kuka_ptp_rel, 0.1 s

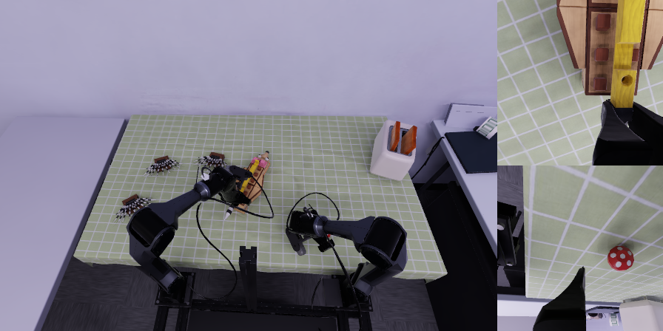R joints 54 91 -41 -30 66 -40, 181 -218 53, 21 -51 -83, 93 37 0, 90. L joints -36 92 -65 3 54 -14, 275 106 107, 16 -8 -98, -41 -91 1, 18. Camera -195 18 1016, 57 4 -82, 3 -100 -2

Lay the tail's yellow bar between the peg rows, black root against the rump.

R: GRIP(90.8)
L: PTP_REL {A1 0.06, A2 -0.03, A3 0.00, A4 -0.02, A5 0.04, A6 0.07}
L: GRIP(0.0)
